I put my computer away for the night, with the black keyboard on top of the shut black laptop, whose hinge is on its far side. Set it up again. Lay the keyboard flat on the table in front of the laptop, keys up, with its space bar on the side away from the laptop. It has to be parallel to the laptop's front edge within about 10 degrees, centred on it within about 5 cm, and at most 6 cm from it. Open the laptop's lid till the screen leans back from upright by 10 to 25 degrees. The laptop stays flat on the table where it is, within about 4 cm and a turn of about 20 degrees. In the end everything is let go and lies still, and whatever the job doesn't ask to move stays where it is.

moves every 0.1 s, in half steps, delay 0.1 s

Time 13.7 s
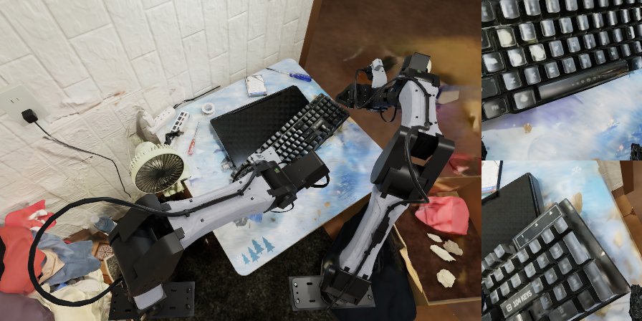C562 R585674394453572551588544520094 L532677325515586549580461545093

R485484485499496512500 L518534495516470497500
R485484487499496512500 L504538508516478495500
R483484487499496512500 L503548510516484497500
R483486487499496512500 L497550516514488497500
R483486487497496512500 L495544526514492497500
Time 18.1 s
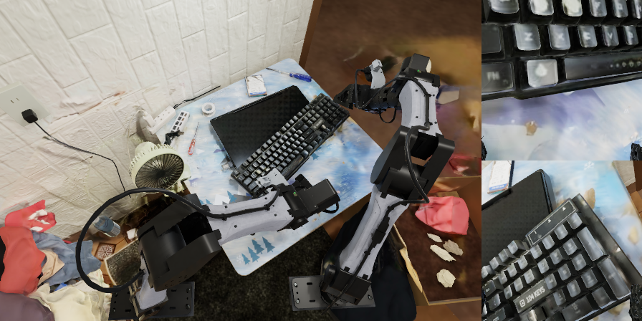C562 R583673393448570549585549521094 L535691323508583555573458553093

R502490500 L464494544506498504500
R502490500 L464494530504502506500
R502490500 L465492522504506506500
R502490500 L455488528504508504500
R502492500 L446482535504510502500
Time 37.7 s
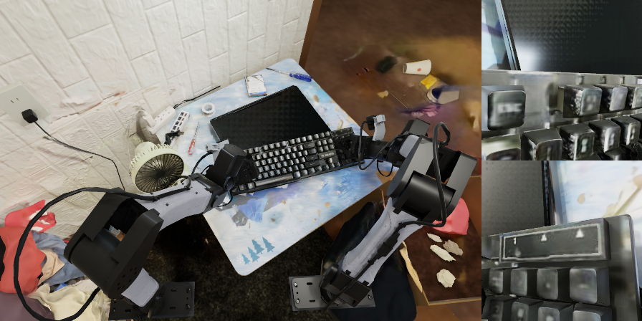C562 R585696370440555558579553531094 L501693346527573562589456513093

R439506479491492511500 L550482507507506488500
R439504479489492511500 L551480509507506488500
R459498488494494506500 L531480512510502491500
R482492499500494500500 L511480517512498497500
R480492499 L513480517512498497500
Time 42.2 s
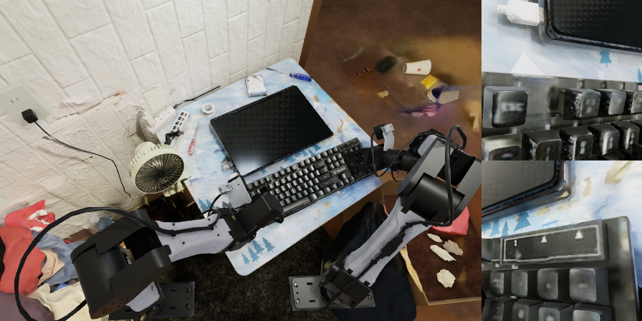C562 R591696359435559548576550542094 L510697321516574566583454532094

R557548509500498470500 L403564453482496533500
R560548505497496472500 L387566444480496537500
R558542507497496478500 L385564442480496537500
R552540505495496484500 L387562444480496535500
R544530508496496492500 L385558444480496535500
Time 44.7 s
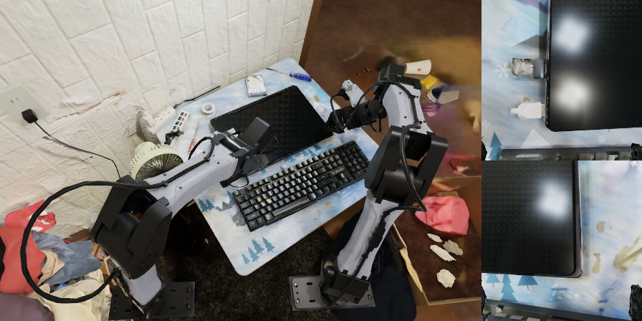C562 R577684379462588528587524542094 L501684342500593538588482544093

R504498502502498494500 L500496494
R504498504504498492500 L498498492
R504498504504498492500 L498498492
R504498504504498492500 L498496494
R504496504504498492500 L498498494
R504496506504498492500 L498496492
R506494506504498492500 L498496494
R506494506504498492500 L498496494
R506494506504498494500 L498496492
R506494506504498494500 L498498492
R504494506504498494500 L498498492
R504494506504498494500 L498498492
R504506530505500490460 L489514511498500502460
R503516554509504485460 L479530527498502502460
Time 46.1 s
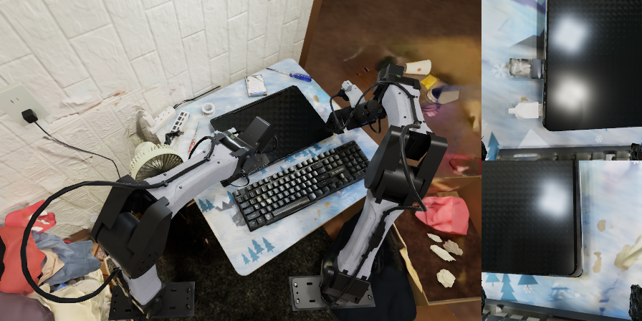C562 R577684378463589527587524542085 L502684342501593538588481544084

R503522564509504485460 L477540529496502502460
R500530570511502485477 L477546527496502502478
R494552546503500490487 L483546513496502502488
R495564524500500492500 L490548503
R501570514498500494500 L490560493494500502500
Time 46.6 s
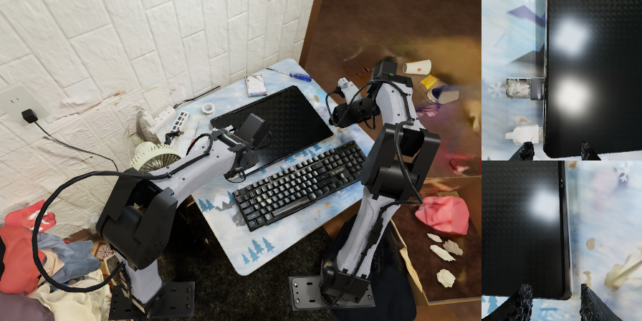C562 R577687384466589530589520541033 L500688346501593538588481543033

R500580506496498494500 L485574487492500504500
R500580504496498494500 L485574483490500507500
R500576504496498494500 L487566483492498504500
R500558502496498494500 L493550486492498504500
R498544502498498492500 L495540486492498504500
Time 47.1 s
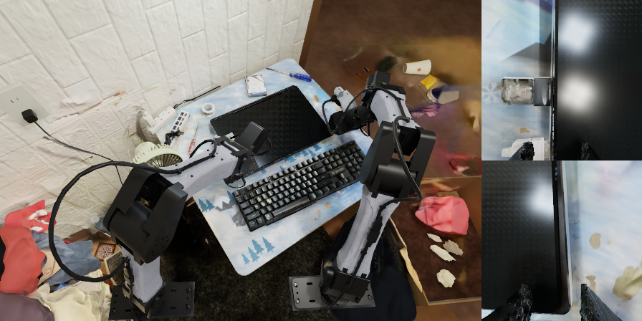C562 R576696382465590527589522540033 L499696345500594535589484543033

R482534495496498496500 L507530490492498502500
R463532488494496498500 L522526493492498500500
R443530477490494505500 L542514504498500492500
R422528466487490511500 L557504513503500486500
R424526466485490513500 L549496515507500484500
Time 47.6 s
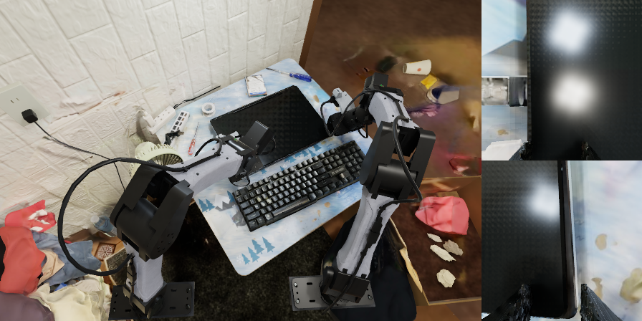C562 R574696382465589528589522540033 L503697347501593536589482542033

R434524467485490513500 L551488525511500481500
R453516480491490511500 L533488524511500485500
R474510493496492504500 L515488521510498491500
R472510493496492504500 L515488521510498491500
R472510493496492506500 L517488521509498489500
R470510494496492506500 L519488519509498489500
R470510494496492506500 L519488519509498489500
R470510494496492506500 L519488521509498489500
R470510494496492506500 L519488521509498489500
R470510494496492506500 L519488519509498489500
R472510493496492506500 L519488519509498489500
R472508493496492504500 L519488521509498489500
R474508493496494504500 L519488521509498489500
R474510493496494504500 L519488519509498489500
R474508493496494504500 L519488519509498489500
R474508493496494504500 L519488521509498489500
R474508493496492504500 L519488519509498489500
R474508493496494504500 L519488521509498489500
R474508493496494504500 L519488521509498489500
R474508493496494504500 L519488519509498489500
R436498465485490523500 L568452542523506471500
R400488435474488539500 L619414564535516450500
R376462432475484549500 L649360586553518437500
R352434432477480559500 L676304607568520422500
R358416435481482555500 L664298604566518424500
R365398439485482553500 L651290600564516429500
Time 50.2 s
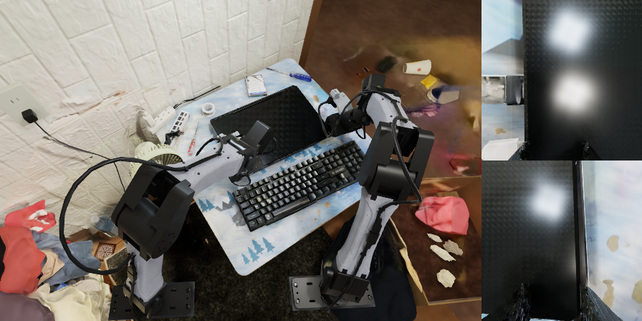C562 R573696381465589528589522541034 L504696347501593536589483542033

R367388447485482551500 L639290601563514433500
R371378453487482549500 L625290600561512437500
R370372459486482547500 L613288600559512441500
R370372467488482545500 L599288601559510443500
R370370473490482543500 L591292601557510445500
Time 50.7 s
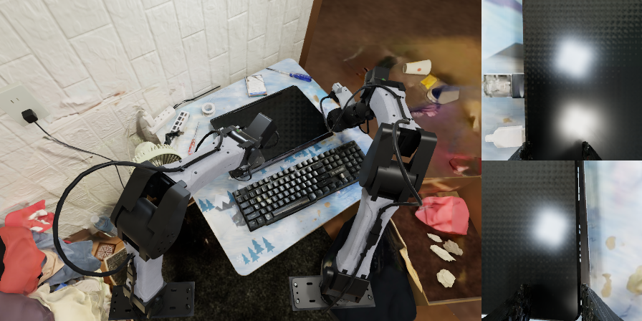C562 R573689382465589528589522541034 L503690347500594533590485542033

R373376479490484541500 L583302598555508449500
R377390480492484538500 L577324596552508453500
R383404482492484536500 L573346592550506457500
R427452480487492525500 L543412552527504475500
R469490480482498509500 L513470513503502490500
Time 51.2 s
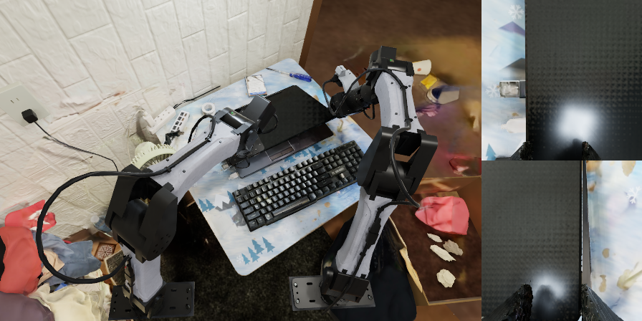C562 R571675385465589530588521542034 L502677350500594534590485542033

R569504510497512482500 L432508458481496521500
R666506543514524455500 L351536404459490550500
R676504543514520459500 L350532396462492544500
R672500539510516467500 L362518397472494534500
R638488505507510480500 L416496396485496525500
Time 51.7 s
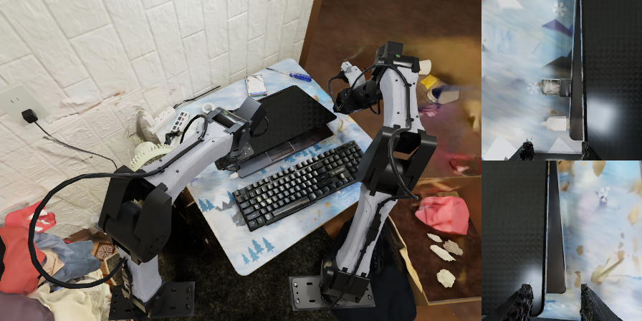C562 R581675389472591532591514539034 L491680343491597524589497545033

R598480467501504488500 L461476404499496522500
R569480434501500490500 L489470412505498518500
R560468429509500489500 L500474416505496516500
R532448422530500490500 L469444446509498514500
R513432435552502489500 L439408475515500513500
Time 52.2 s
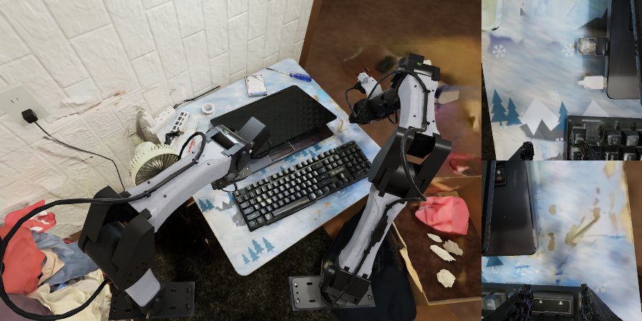C562 R590679378471592526591518538034 L491676329487596525591501542033

R471436437574504490500 L403358483521506513500
R443438453594506491500 L383320484525512515500
R439442479602510491500 L374326473517520513500
R444434511606512490500 L374354457507526512500
R458430548600514491500 L365420441489530515500
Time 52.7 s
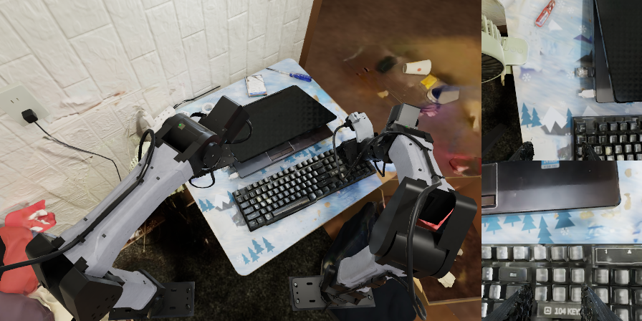C562 R573680352467580550590511542034 L480647330492590542593491537033

R469432560590518493500 L364466433477534513500
R473432565582520500500 L358480431474540509500
R471432562578522506500 L356474435478546505500
R475436557571522510500 L365478445480550503500
R481440555565524513500 L379484454482554499500
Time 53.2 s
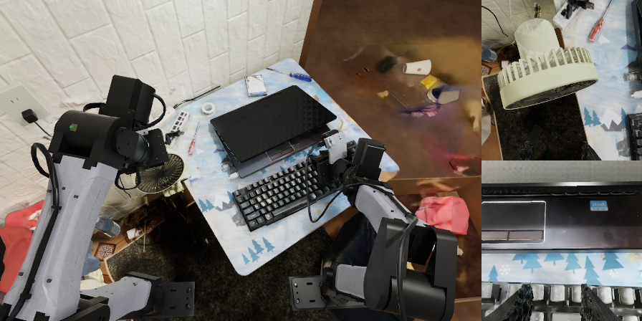C562 R555684351463558572590502544034 L448636324492592538596497527033

R497434556559524511500 L420492464486552499500
R507438552551522509500 L448498471488548497500
R506438540538512508500 L484488507504538502500
R497442528528500507500 L498472536522526505500
R505448524522502503500 L506474534522516503500
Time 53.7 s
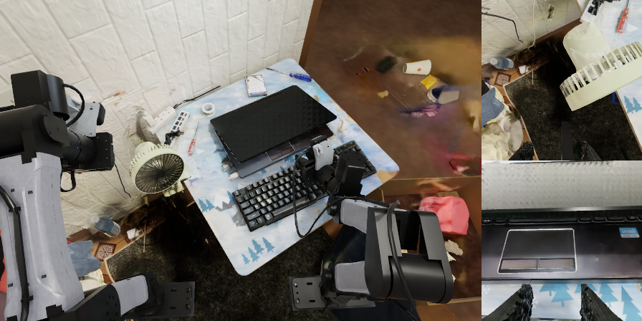C562 R546684352458543580589504545034 L430632321497593536600500509033

R509454524520504501500 L503480528520510501500
R517456525520508499500 L505484518514506499500
R523456527520510497500 L505488512512504499500
R525456527520512497500 L504490508510502499500
R526458529520512497500 L504490506508502500500
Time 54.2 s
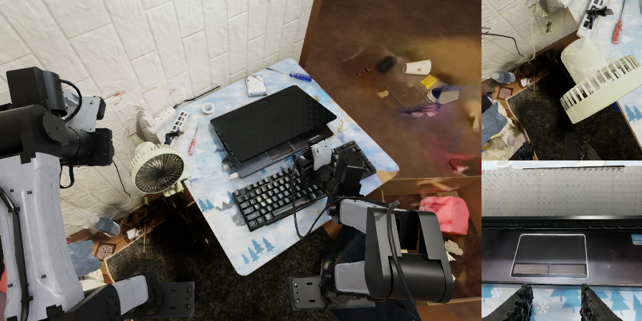C562 R544683351454542578587506548034 L430631324497591542600501505033

R526458529520512497500 L506490504508502500500
R526458529520512497500 L506490504508502498500
R526458529520512497500 L506492504508502498500
R526458529520512497500 L506492504508502498500
R525458527520512497500 L506492504508502498500
R523460525518512497500 L506492504508502498500
R519466521514510497500 L506492504508502498500
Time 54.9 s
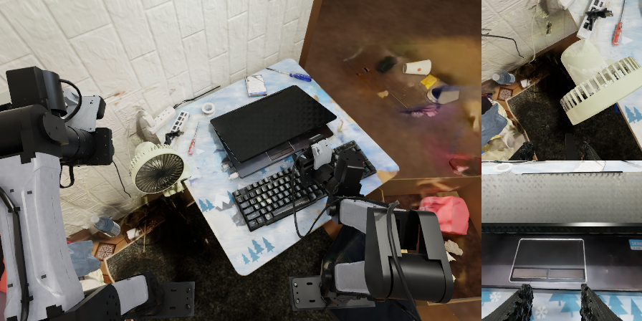C562 R544682352454540579587505548034 L430631325497591542600501504033

R517470519512508497500 L504492502506502500500
R517470519512508497500 L504494500
R517470519512508497500
R517470519512508497500
R517470519514508497500
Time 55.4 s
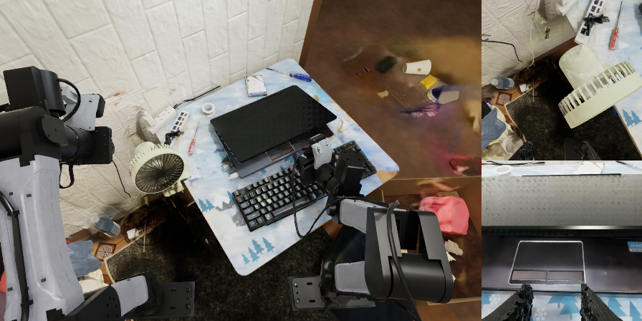C562 R544682352454540580588505548034 L430629325497589545600501504033

R517470519514508497500
R515472517512508497500
R515476515510506497500
R515478515510506497500
R515476513510506497500
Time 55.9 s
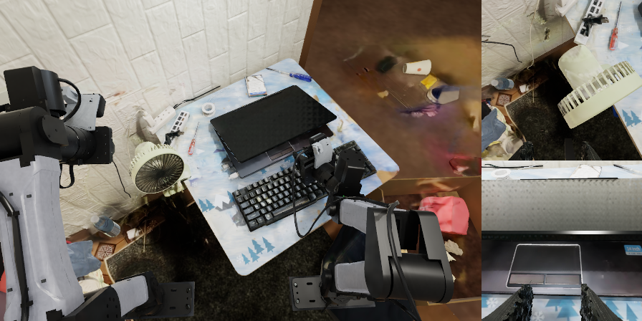C562 R544681353455538581588504547034 L430629325497589545600501504033

R515478513510506497500
R515478513510506497500
R513478513510506497500
R513478513510506497500
R515478513508506498500
R515478513508506498500
R513478513508506498500
R513480513508506498500
R515480513508506498500
R515480513508506498500
R513480513508506498500
R513480513508506498500
R513480513508506498500
R513480513508506498500
R515514517506510496540 L498500500500500500540
R513548519504516494540 L498502500500500500540
R508550536506514496540 L498502500500500500540
R504540544506512498522 L500500500500500500522
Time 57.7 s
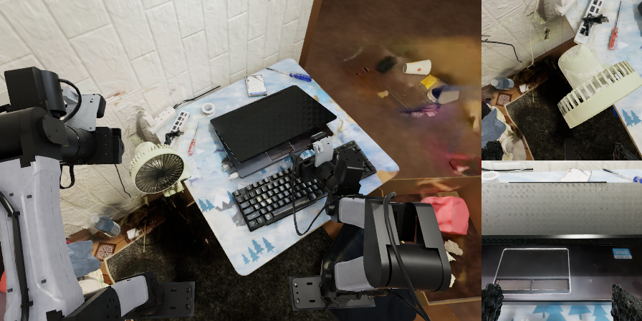C562 R546683356459538583590501543077 L430630325498589545600501504077

R489512549508506500513 L498498500500500500513
R479494557510504499500
R473494557504502500500
R473506549496502500500
R474458547510500501500
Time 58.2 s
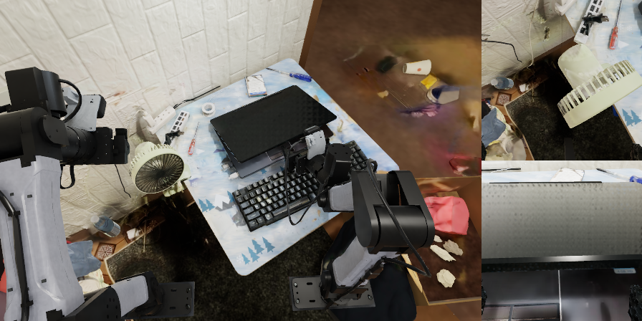C562 R544685365462535586591499541094 L430630325498589545600501504093

R474412547526496503500
R471334552556494507500
R465260558585490512500
R459224560597490515500
R455196560603490521500
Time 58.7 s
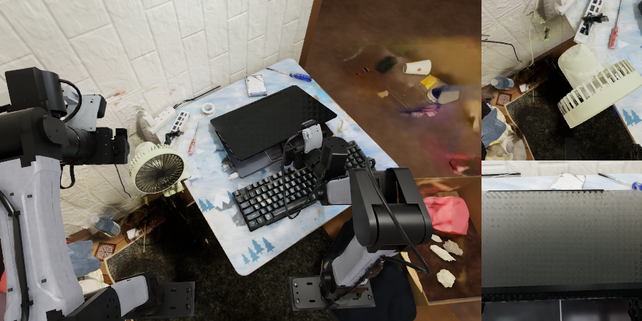C562 R542682369461533586591499541094 L430630325498589545600501503093

R459238558589494523500
R464292548573496520500
R468324546561498517500
R465332552555498519500
R461360560541498518500
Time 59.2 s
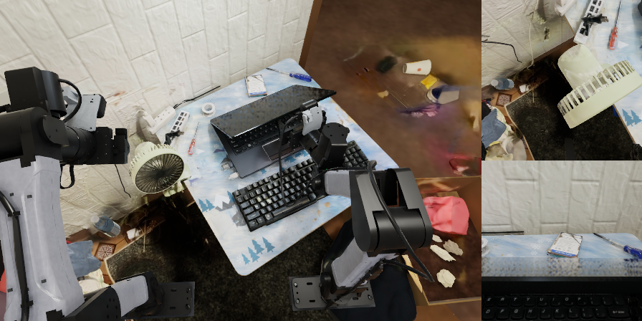C562 R537665377459515590591497542094 L431630325498589545600501503093

R461392564525500517500
R460414568515502513500
R460432570509502512500
R458452572505502510500
R458474572500502508500
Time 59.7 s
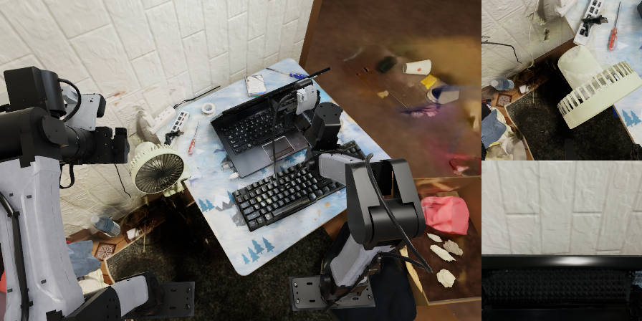C562 R532655388458509590590499543094 L431629325498589545600501503093

R458494574494504506500
R458512574490504505500
R458532574486506503500
R458550574482506499500
R460566574478506497500
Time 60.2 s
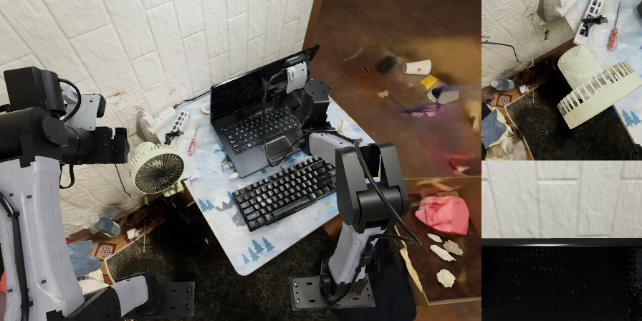C562 R525649401456505590590501544094 L431629325498589545600501503093

R460582574474506493500
R460598574470506492500
R462612574468506492500
R464626572465508490500
R466638570465508488500
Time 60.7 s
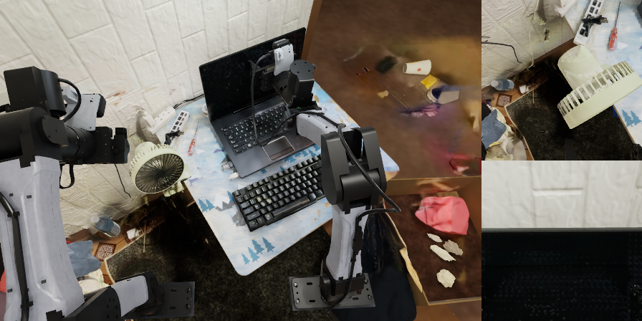C562 R517648416455506589589502545094 L431629325498589545600501503093

R473634555465508488500
R482632541467506490500
R493616522471506489500
R501604514476506491500
R518574497484506493500
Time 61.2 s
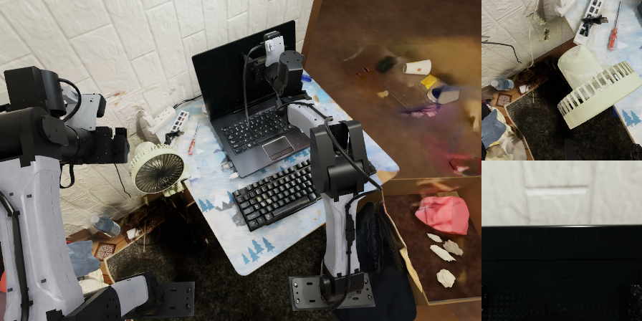C562 R513650424455507589589502545094 L431629325498589545600501503093

R535544486494506494500
R542540462494504496500
R541522442496500496500
R548476425506498500500
R550436417516496501500
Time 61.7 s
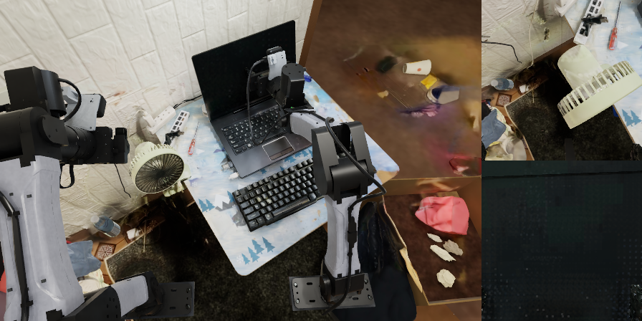C562 R517661418457516589590505543094 L431629325498589545600501503093

R565444398500492494500
R578472388477490485500
R598474381457488476500
R606478376442488469500
R586504385436486469500
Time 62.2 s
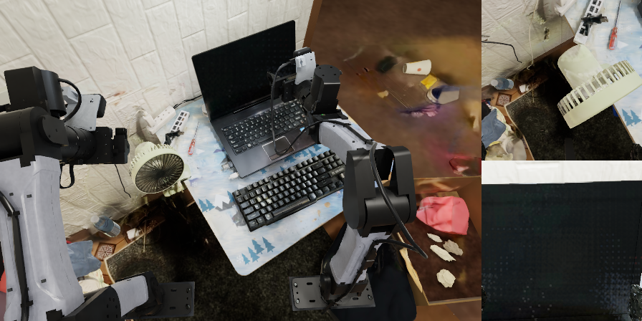C562 R535646400459522589591502541094 L431629325498589545600501503093

R563528399435484473500
R521542439453486482500
R498546468469490490500
R487538481482492495500
R487522489492492496500
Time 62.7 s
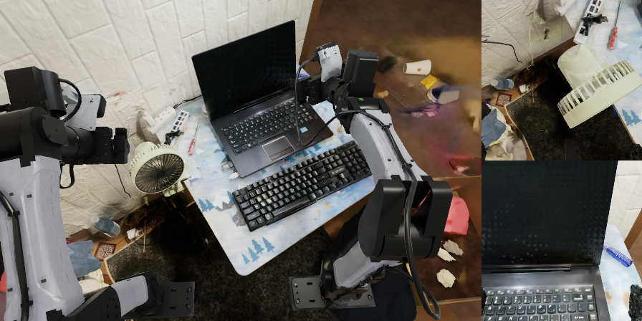C562 R546643389463545581591501542094 L431629325498589545600501503093

R492516492494494498500
R494514494494494498500
R494514492494494498500
R494514492494494498500
R492514492494494498500
R492514492494494498500
R492514494494494498500
R494514494494494498500
R494514494494494498500
R494514494494494498500
R492514494494494498500
R492512494496494498500
R494510494496494498500
R494510496496496498500
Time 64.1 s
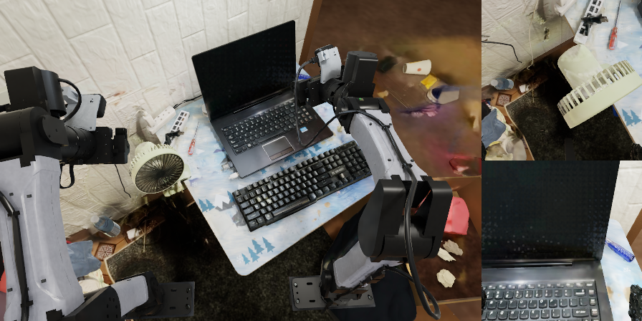C562 R546644389462547580591501542094 L431629325498589545600501503093

R494510496496496498500
R494508496
R494508496
R494508496
R494508496
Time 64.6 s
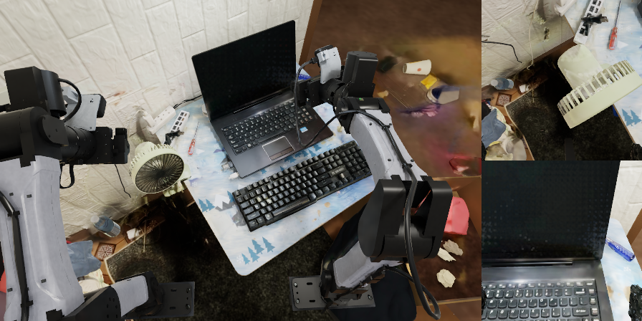C562 R546644389462547580591501542094 L431629325498589545600501503093

R494508496
R494508496
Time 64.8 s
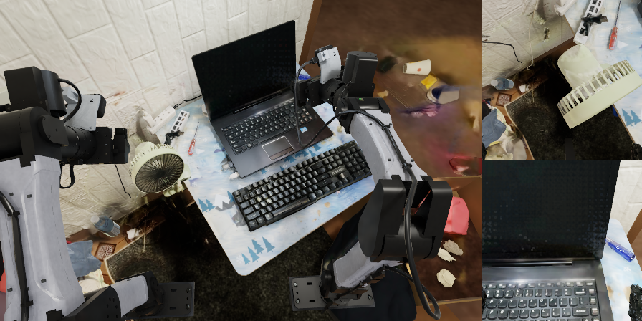C562 R546644389462547580591501542094 L431629325498589545600501503093

done
